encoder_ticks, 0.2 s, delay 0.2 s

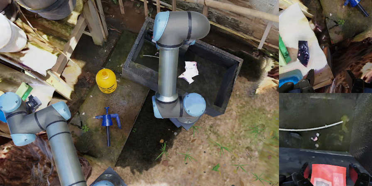R joints 48 -48 120 -168 -88 23, 488 -555 157, 11 -3 -99, 90 44 8, 79. L joints 71 -93 106 -103 -80 -108, 490 328 538, 4 18 -98, -100 1 -4, 64. Camera 23 51 1727, 17 -16 -97, -69 -72 0
2592,1500,3413,136,1049,2305,79,2857,991,3257,875,1143,817,64

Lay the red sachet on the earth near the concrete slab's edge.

2592,1497,3413,139,1049,2305,57,2857,991,3257,875,1143,817,64
